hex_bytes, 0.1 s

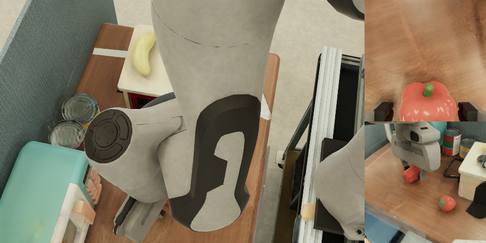R -21 772 245, 25 97 5, 51 -18 84, 65. Camera 796, 0 89 45, 100 0 0

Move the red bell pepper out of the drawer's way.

7FF8037FD8008008002A3
